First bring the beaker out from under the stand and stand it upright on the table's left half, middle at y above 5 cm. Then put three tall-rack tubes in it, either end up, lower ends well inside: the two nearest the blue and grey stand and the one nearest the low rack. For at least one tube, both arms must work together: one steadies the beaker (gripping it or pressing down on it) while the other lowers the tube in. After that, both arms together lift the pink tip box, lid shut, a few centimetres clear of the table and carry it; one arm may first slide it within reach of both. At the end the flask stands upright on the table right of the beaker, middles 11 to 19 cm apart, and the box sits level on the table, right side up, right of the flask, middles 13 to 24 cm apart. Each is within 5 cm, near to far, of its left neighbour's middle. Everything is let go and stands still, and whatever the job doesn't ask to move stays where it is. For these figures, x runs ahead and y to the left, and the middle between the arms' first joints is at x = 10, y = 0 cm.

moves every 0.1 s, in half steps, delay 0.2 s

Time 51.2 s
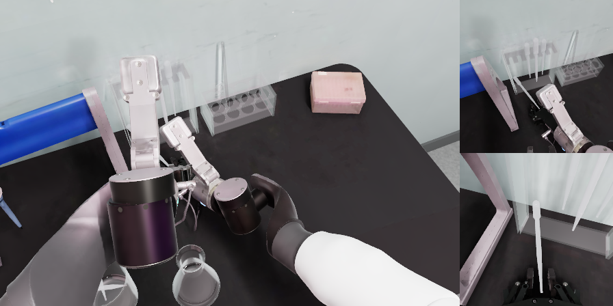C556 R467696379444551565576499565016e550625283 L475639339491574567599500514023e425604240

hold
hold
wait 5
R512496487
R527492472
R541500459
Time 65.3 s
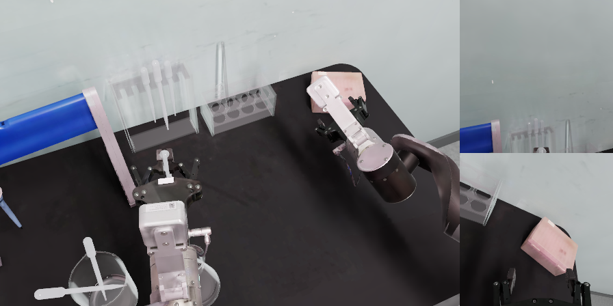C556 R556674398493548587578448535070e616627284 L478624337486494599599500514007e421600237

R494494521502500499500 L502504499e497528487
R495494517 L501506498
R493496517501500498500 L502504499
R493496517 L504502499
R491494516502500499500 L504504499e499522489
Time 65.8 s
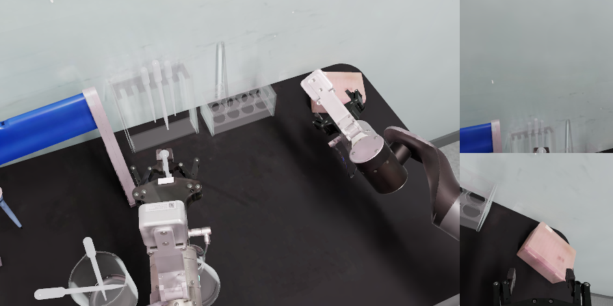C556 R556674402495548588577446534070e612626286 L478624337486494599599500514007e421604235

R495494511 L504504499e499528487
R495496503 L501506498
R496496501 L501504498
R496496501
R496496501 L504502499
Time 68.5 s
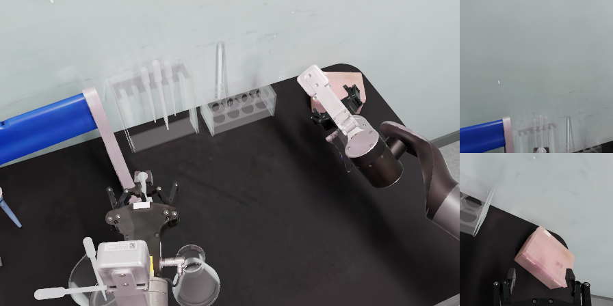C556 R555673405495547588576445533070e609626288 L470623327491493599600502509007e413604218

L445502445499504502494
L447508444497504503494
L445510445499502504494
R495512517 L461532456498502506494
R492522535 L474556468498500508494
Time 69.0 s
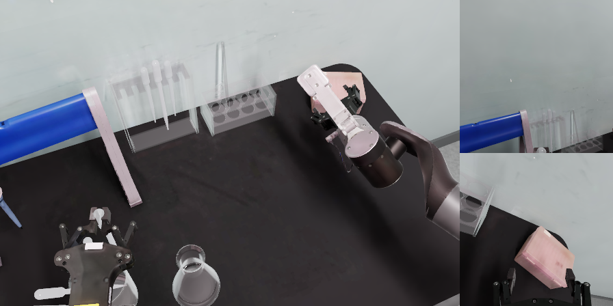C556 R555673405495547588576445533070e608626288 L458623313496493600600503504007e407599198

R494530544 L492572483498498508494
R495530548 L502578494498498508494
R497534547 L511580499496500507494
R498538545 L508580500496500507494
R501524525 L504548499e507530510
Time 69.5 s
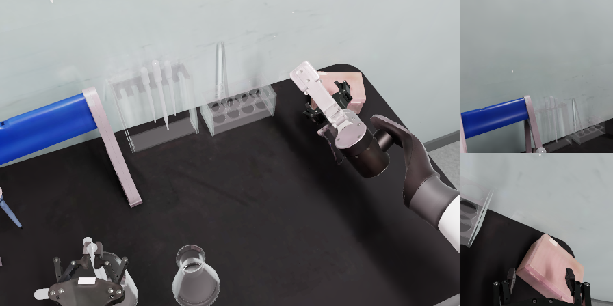C556 R552680414494547588576445534070e598625292 L455637308497493600599510503007e408601195

R503518511 L502542501499498504494e509528507
R505518512 L502544501501498504494
R504522509 L504548501499500504494
R503512505 L500530500
R504510501 L498524499499498504494
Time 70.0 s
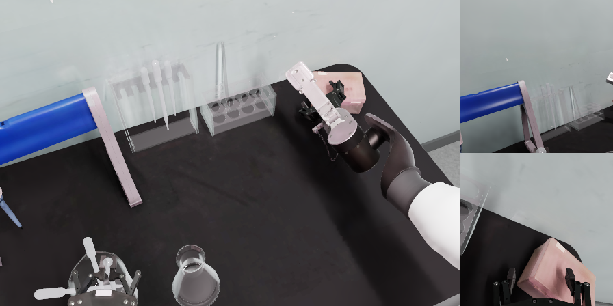C556 R552686420495547588576445534070e586624294 L457649308498493600599515503007e410608199

R504508501 L501524498
R504510501 L502526499
R502508501 L500522500499500502494
R502508499 L498520499
R503510497 L499518498
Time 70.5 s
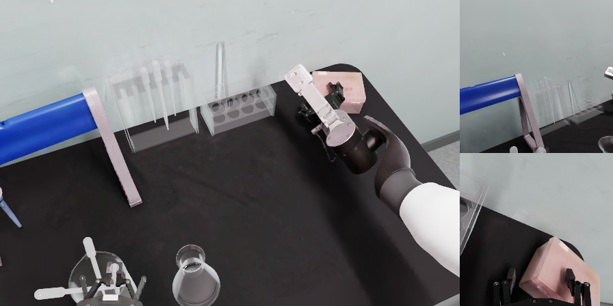C556 R552688420495546589576445533070e581624294 L458655308498493600598517503007e411611202

R503512497 L501518498499498502494
R503514497 L500518500
R503514497 L498512499e504510493
R505514495 L498506499e501506490
R506514493 L496502499
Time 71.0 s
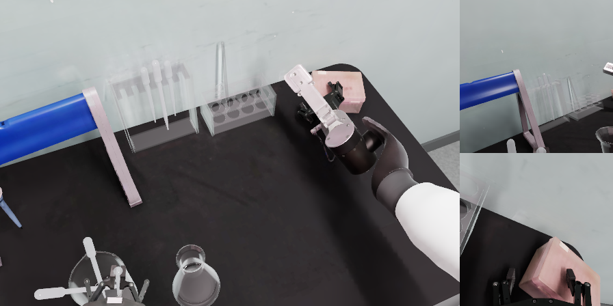C556 R552688421495545589576444533071e579623294 L458659308498493600598518504007e412613203

R504514493 L496502499
R504514493 L496500499
R506514493 L496500499
R506514493 L496500501
R506514493 L496500501
R506514493
R506514493
R505512495
R505512495
R506512493
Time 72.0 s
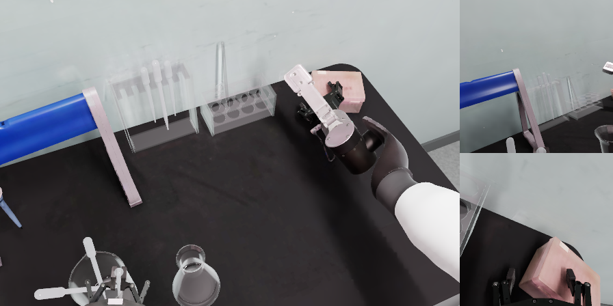C556 R552688421495545589576444533071e579623294 L458659308497493600598518504007e412614202

R506512493
R505512495
R505512495
R505512495
R505512495
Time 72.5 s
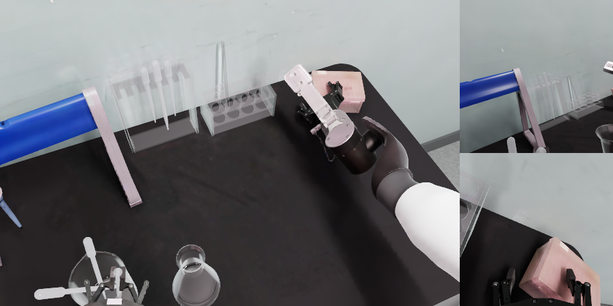C556 R552688421495545589576445533071e579623294 L458659308497493600598519504007e412614202

R505512495
R505512495
R506512493
R503518488 L500500500499500502540
R499522481 L500500500499500502540
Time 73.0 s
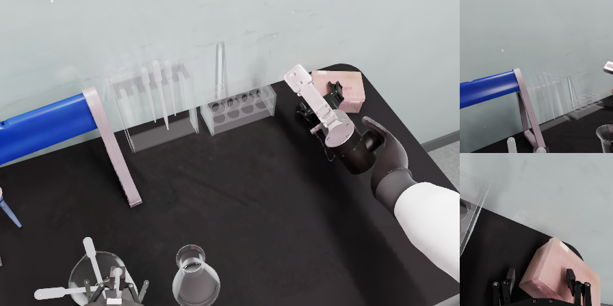C556 R552688421495545589576445533071e579623294 L458659308497493600598519504007e412614202

R498522479 L501500498500502500540
R496520476 L502500499500502500536
R497520474 L502484478500500500523
R497520474 L504468457500500500512
R497520474 L519458464
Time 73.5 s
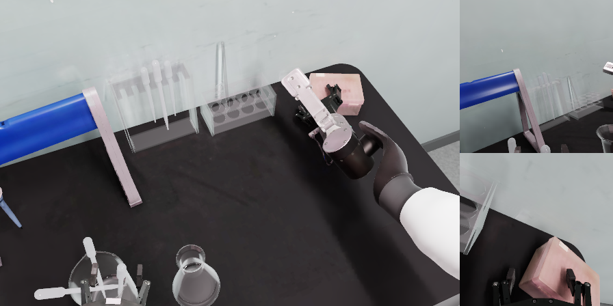C556 R550688418495545589576444532071e583625293 L458658308498493600598519503063e412614202

R497520474 L535454481
R498520477 L542452497
R500520479 L538460506e504512499
R499520481 L533470509e506516500
R500522484 L524484505
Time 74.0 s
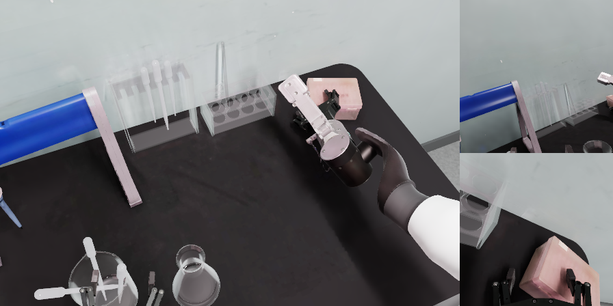C556 R549688415495545589576444532071e588627292 L464648303498493600598520504070e410610198

R503510488 L512494501
R503502488 L504500499
R504496493
R505494497
R506490502
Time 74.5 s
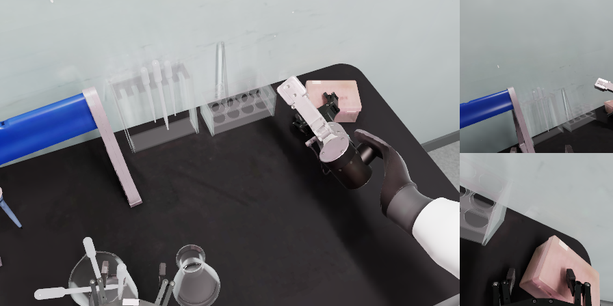C556 R548688412495546588576445534071e591628291 L467645304498493600598519503070e411612198

R506486502
R506482502
R503482503 Le503508488
R505488504 Le503508488
R505492504
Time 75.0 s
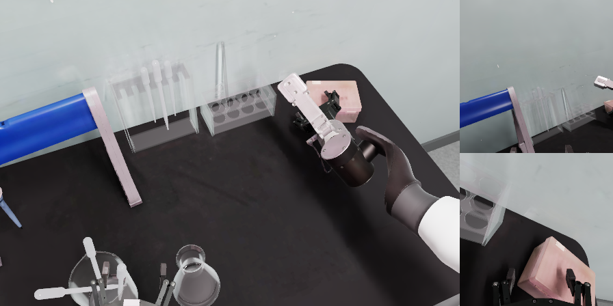C556 R548686412495547588576445534071e593628291 L467645304498493600598519503070e411612198

R505494504
R503496503
R505496504
R503496503
R503496503
R503496503
R503496503
R504498501
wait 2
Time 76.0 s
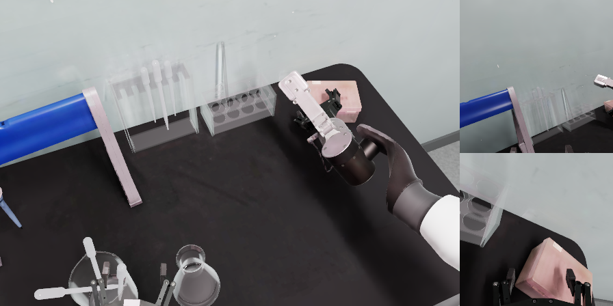C556 R549684412495547588576445534071e594627291 L467645304498493600598519503070e411613196

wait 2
R499484504
R500468508
R497484524500496500500
R496510530500492500500
R497520524
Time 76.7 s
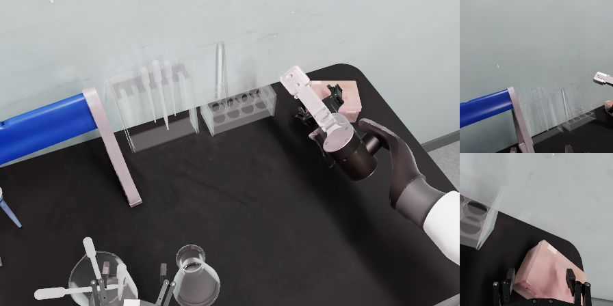C556 R549681414495547588576445534071e594626292 L467645304498493600598519503070e411613196

R499518512
R495518503
R496518499
R496512499
R496512501
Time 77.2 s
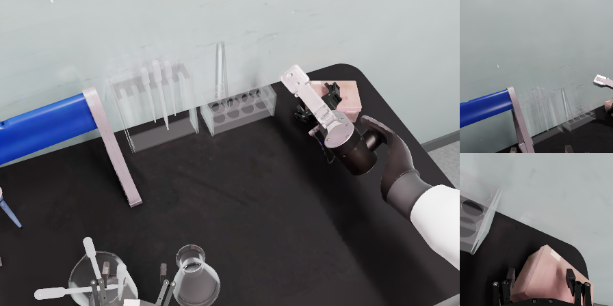C556 R549686418493547588575445536071e588625293 L467645304498493600598519503070e411613196

R496514501
R494514498
R497514497
R497514497
R497512495
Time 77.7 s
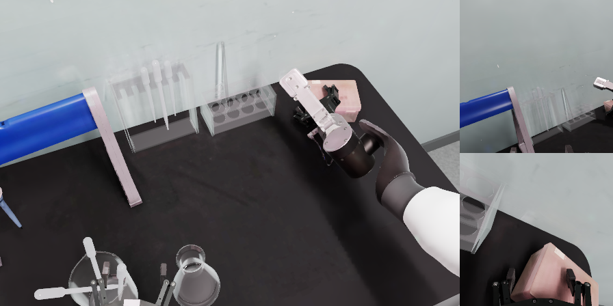C556 R549688418493546588575445535071e584625293 L467645304498493600598519503070e411613196

R498512493
R498512493
R498514493
R498512493
R498512493
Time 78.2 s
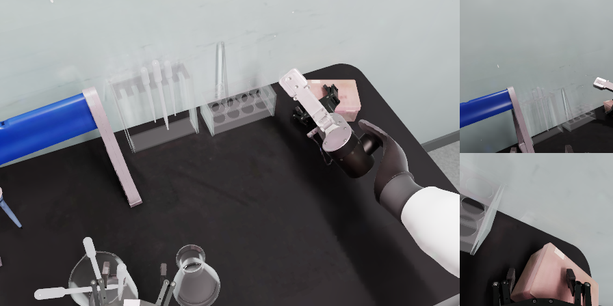C556 R549688418493546589575444535071e584625293 L467645304498493600598519503070e411613197

R498512493
R495516482 L524500503490506499500
R491520473 L551500504482512499500
R490520468 L564492508480516497500
R491520464 L570494509478518496500
R491520464 L570492509480516497500
R491520464 L571496512480516497500
R491520464 L571502514484514498500
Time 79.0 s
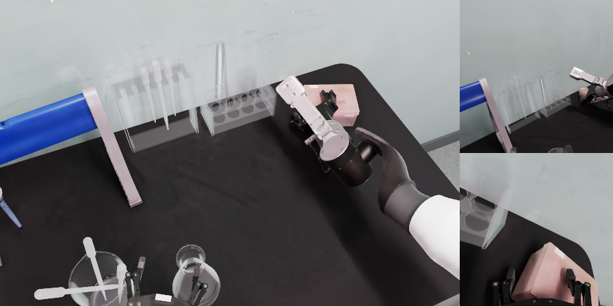C556 R547688414493545589575444535071e589627292 L481647305509512599598517489070e411612200

R491520464 L568504517486512498500
R493520465 L565516518486510498500
R493520465 L562518524490510497500e527536543
R494520463 L560526523492508498500e530540542
R492520462 L558532523492506498500
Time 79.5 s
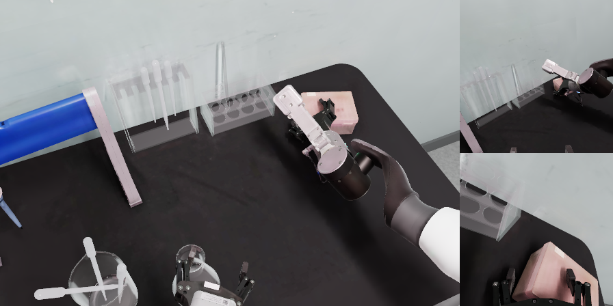C556 R545688407493545589575444535071e595630289 L498650308520527594596512475070e415617211

R491520464 L558532523492506500500
R491520464 L558532523490506499500
R497500481490504512500 L558532523492506498500
R504478495487512523500 L558530525492506498500
R509470507487518530500 L559534521490506499500
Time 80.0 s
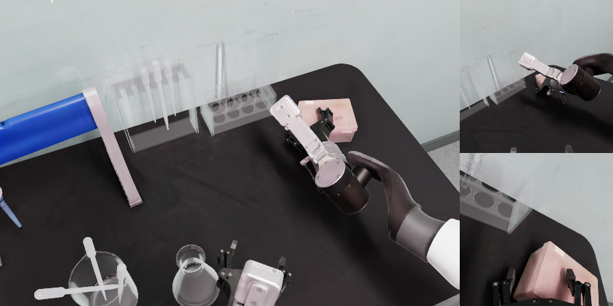C556 R543688401492546588577446535071e599632287 L513659314526535590595509469070e423625222

R506466514489518532500 L558532523492506500500
R511476528489518532500 L558532523492506498500
R515480542489518532500 L558532523492506498500e548528528
R524484557489518530500 L558532523492506500500e549526524
R528486564490518528500 L559534521490504499500
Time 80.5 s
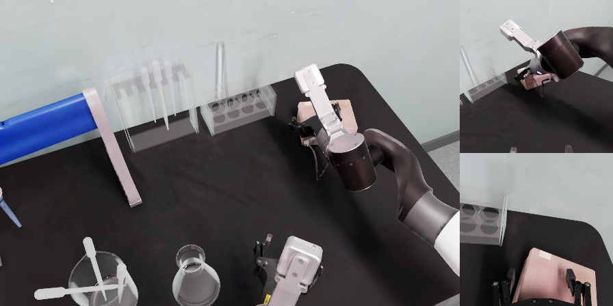C556 R546682405492555583592473527071e599631288 L527667319532541586593506463070e434630231

R529490566490518528500 L559534521490504497500
R529490568490518528500 L559532521492506498500
R517508542495510517500 L558532523492506500500
R502524515 L558534523492506500500
R497534497494500498500 L535518514
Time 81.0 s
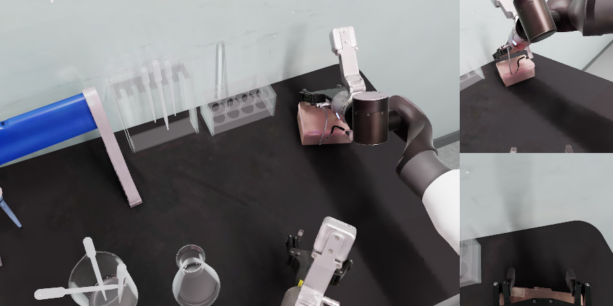C556 R553681420489560579599499514071e588623294 L541676325536548580591502458070e445635238

R498526493490500497500 L511504505
R503508474490506499500
R509504446488514499500
R511506432486514498500
R508508427484512500500
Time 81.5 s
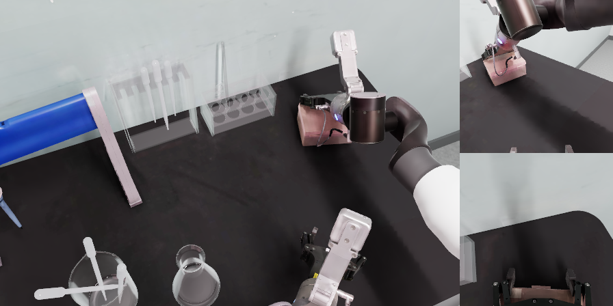C556 R554686417493565576600500509071e585623295 L547679327538550578590500456070e451636241

R504506426485508500500
R502504428487506501500
R500506425489502501500e523544457
R496506426491498502500e523544455
R496510424494492500500
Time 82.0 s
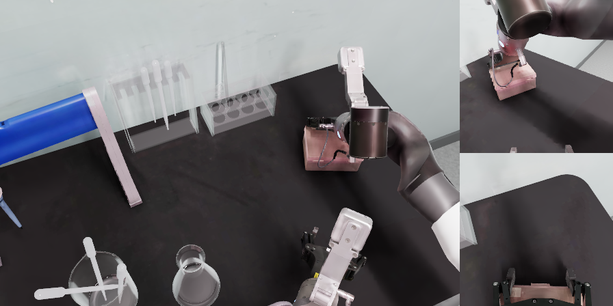C556 R556686399501574567600500499071e596633286 L547679327538550578590500456070e451636241

R496506426498488499500
R498506427498482499500
R496508424498478499500
R500506425500474500500
R501508423502468501500
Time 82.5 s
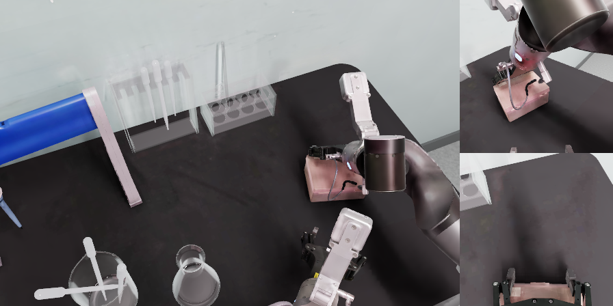C556 R555686380493576564600500510071e607640275 L547679327538550578590500456070e451636241

R507508425504464499500
R507508425504462499500
R509484455502478499500
R507460483501494498500
R515458490505486504500
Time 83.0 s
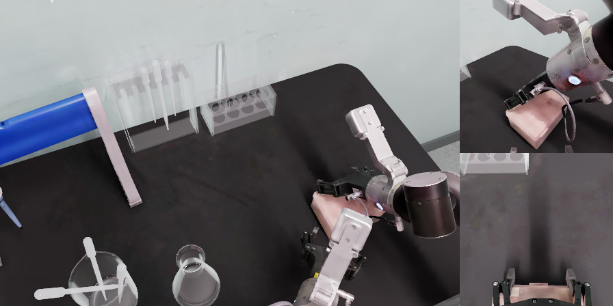C556 R555685363474574562593501538071e627636265 L547679327538550578590500456070e451636241

R532470484508472508500
R554494478507468504500
R555502474507466504500
R556508472507466506500
R559510475507466506500
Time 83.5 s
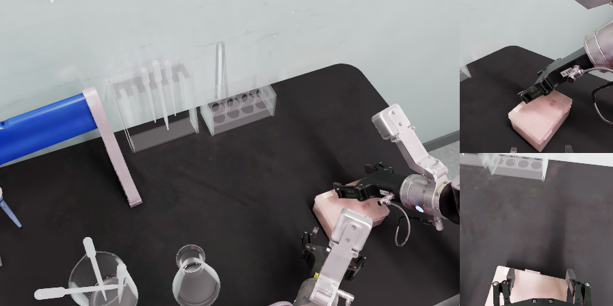C556 R560677359456568558582504557071e640623261 L547679327538550578590500456070e451636241

R557510475507466504500
R559510475507468504500
R557510475507468506500
R555510476507466506500
R535510487503482503500
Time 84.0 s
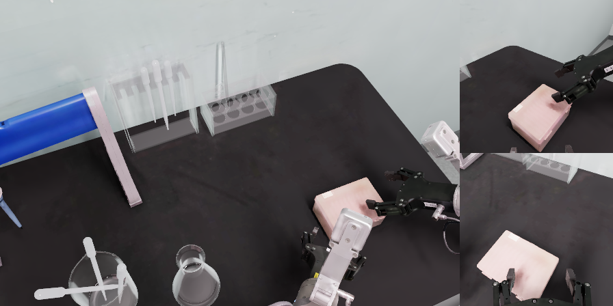C556 R572677352434560545559504581071e650607258 L547679327538550578590500456070e451636241

R532506490503486503500
R528502483505478505500
R535506487503480503500
R518502495503490503500
R513502497503492503500
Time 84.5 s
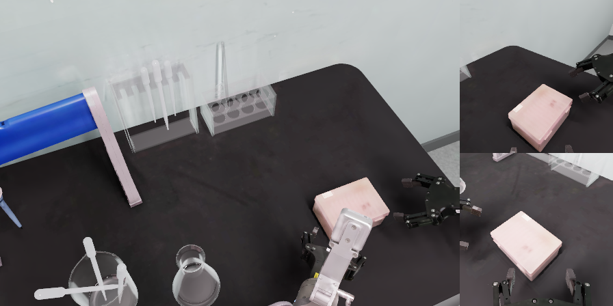C556 R580678347423555532539502592071e650605257 L547679327538550578590500456070e451636241

R513502491501490504500
R514502494501490502500
R512502495503490503500
R512502495503490503500
R512502493501490502500
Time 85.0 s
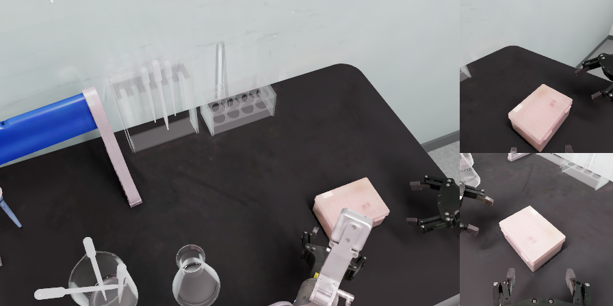C556 R584678345418552525530501595071e649608258 L547679327538550578590500456070e451636241

R509500496501494502500
R504502499
hold
hold
hold
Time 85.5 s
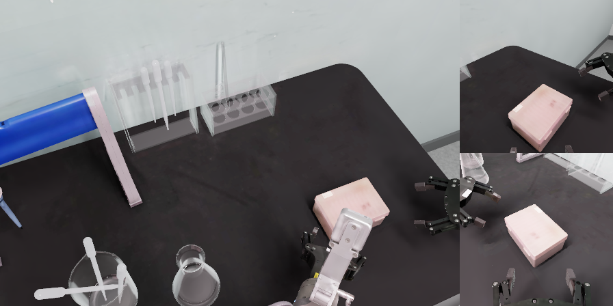C556 R587677344416550522525500597071e648610259 L547679327538550578590500456070e452636241

R483522501 L505518512
R466542503 L510538524
R455544506 L515544527
R460536508 L516538525
R467528507 L514528523
R482516505 L507518512
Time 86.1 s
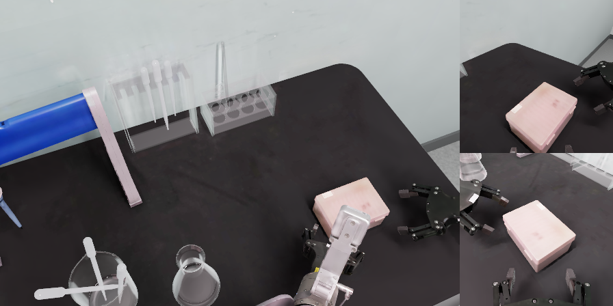C556 R580685345416550521525500597071e645616260 L549685332538550578590500456070e456636242

R484510506 L507512510
R481512507 L509512511
R480512505 L509510513
R484508504 L507510510
R486506504 L508508508
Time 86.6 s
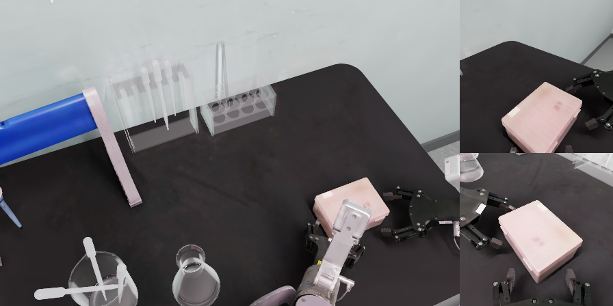C556 R575690346416550521525500597071e642621261 L551689336538550578590500457070e460637244

R486508504 L508508508
R486508504 L506508508
R486508504 L506506508
R493504504 L505504505
L504502501
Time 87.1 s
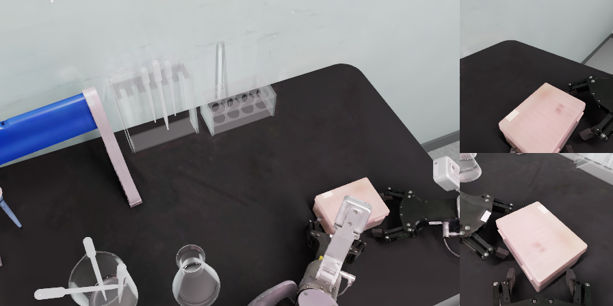C556 R572692347416550521525500597071e640623262 L553691339537550578590500457070e463637245

hold
hold
hold
R498500499500502500473 L502500499500500500479
R500500500500502500473 L501500498500500500479
R497500495500498500482 L502500499498502499485
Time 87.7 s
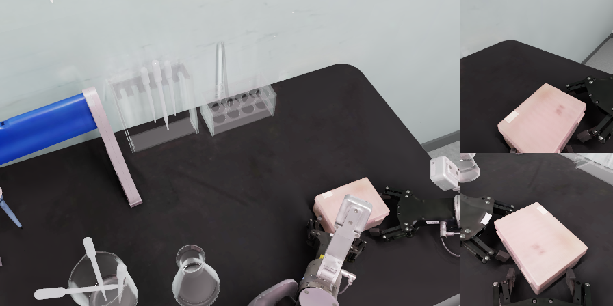C556 R571692347416550522525500597067e639624263 L553692339537550578590501457067e464637245

R491502489499496502493 L507500498499502498490
R491502489499496502493 L507500496499502498491
R491500489499496502493 L505500495499502498491
R491500489 L505500495
R490502491 L505500495
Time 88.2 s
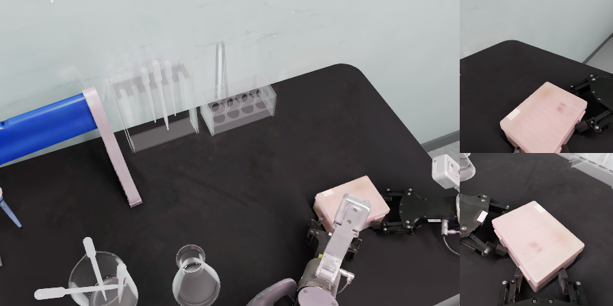C556 R572692348417550524527499596052e640623263 L552692340537550578590501457059e464637245

R490502491498496501504 L507500496
R490500491 L507500498
R490500491 L507498498
R488502490 L507498496
R488478490 L507476496
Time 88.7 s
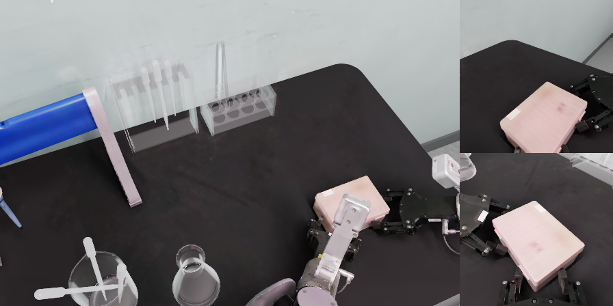C556 R572692348417550523526500596051e640623263 L552692340537550578590501457058e464637245

R490452491 L507452496
R490434493 L506432500
R490434493 L506432500
R490460493 L506458500
R490484493 L506482500
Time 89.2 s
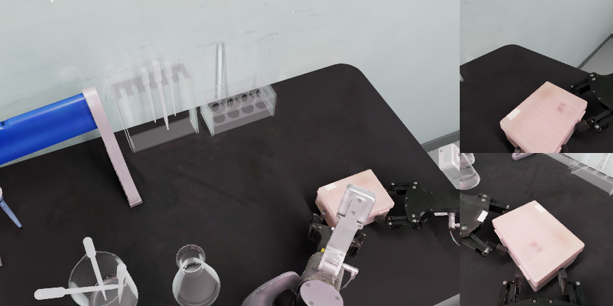C556 R572684348417551523526500596051e643619262 L552684339537551578590500457058e461635246

R490496491 L507494498
R490496493 L506494500
R490496493 L506494500
R490496493 L506494500
R490496493 L506494500
R490496493 L506494500
R469496477 L488494484
R450496463 L469494470
R441498452 L459496459
R438500447 L457496455
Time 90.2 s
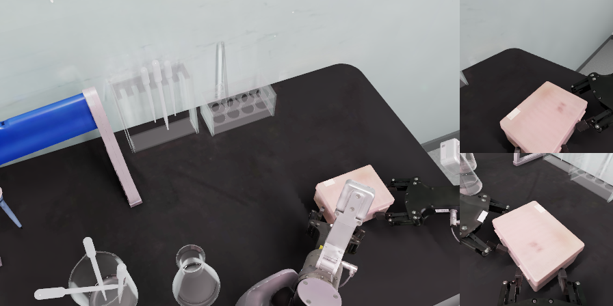C556 R570680347417551523527500596050e645616261 L549680338537550578590500457058e457634245

R438500447 L455496454
R438498447 L455496454
R438498447 L457496455
R439498445 L457496455
R439500445 L455496454
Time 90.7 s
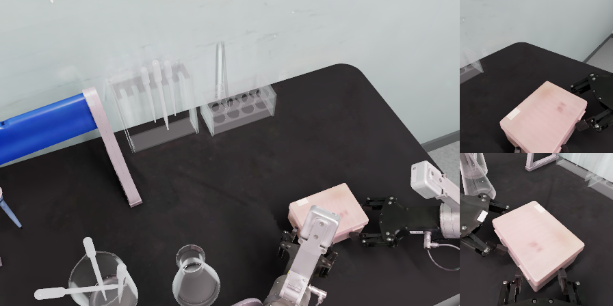C556 R556681337417551523527499596050e647614258 L536681328537550578590500457058e443634237

R438500447 L457496455e456498450
R458500463 L477496473e476502466
R469514470 L487512480
R470524473 L488522482
R470528473 L489524480
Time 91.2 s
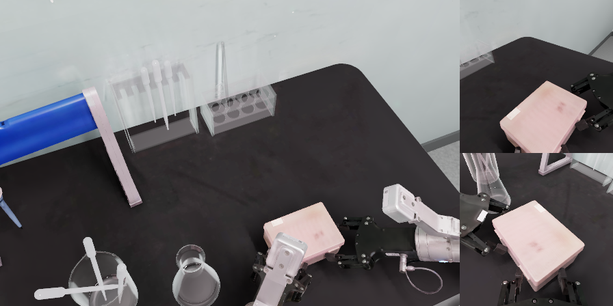C556 R545682328417551523526499597050e647616257 L525682319537550578590501457057e433633228

R478524481 L499520489
R487520488 L505518497
R490516491 L509514498
R490514491 L509510498
R490512491 L511508499
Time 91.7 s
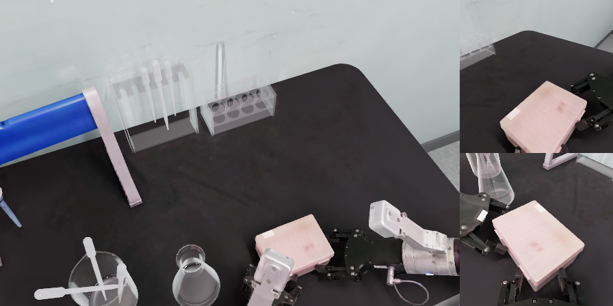C556 R542688325417551523526500597050e644620256 L522689316537551578590500457057e432633225

R492510492 L511508499
R492510492 L511508499
R490510491 L511506499
R490504491 L509502498
R491504487 L509502496
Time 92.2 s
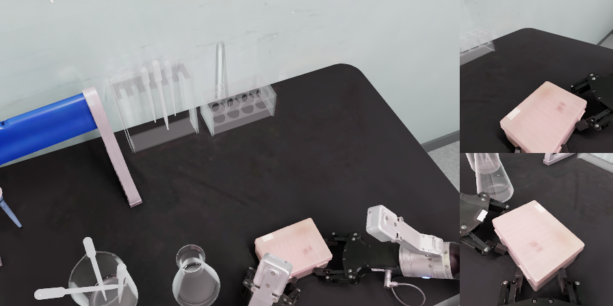C556 R542692326417551523526499597050e643623256 L522692316537550578590500457057e433634224

R492502485 L512500495
R492502485 L512500495
R492504485 L510500494
R492502485 L510500494
R492502485 L510500494
R492502485 L510500494
R492502485498498501522 L510500494500502500515
R492504485498498501522 L510500494500502500515
R495502488499498502515 L510500494498502499511
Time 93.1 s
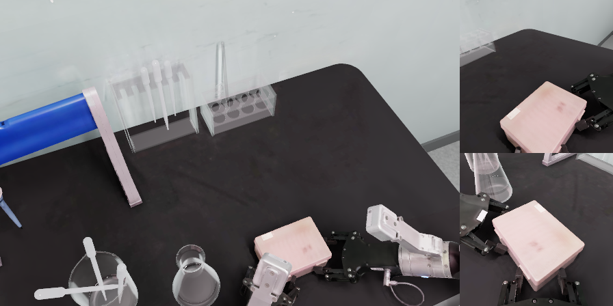C556 R542692326417550523526499597052e643623256 L522692317537550579590501457058e433634225

hold
hold
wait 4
R513486497 L493484488
R529472494 L486470475
R535456493 L479456471
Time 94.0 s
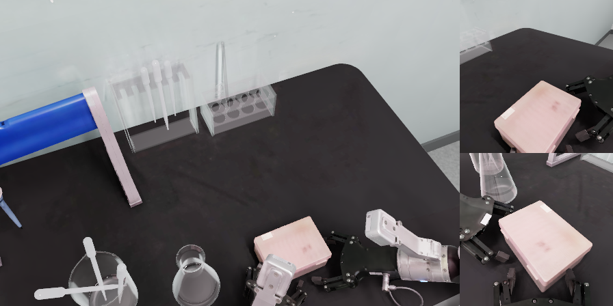C556 R541692324416549522525500597070e644622256 L523691315538550578590500456070e433634224

R534448491 L481446472
R525434492 L485432479
R518428495 L489424489
R514424496 L490418493
R514426494 L492418492
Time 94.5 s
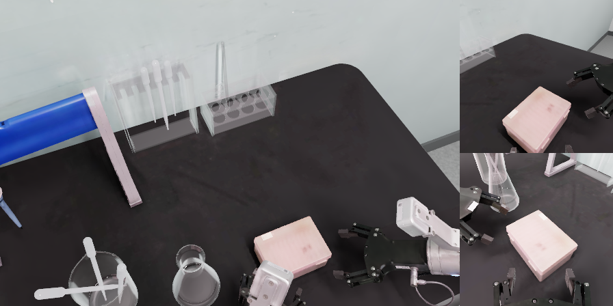C556 R548678322416549522525500597070e650608256 L520679309538551577590500456070e426630220

R508458494 L493450496e492494492
R503492497 L496482501e498504491
L496504499
L498504499
hold
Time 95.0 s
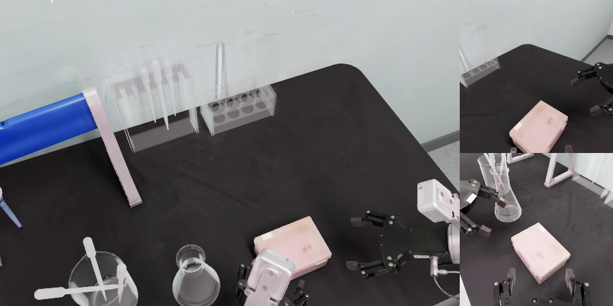C556 R550667322416550522525500597070e653592258 L519666307538550578590500456070e423627219

hold
hold
hold
hold
hold
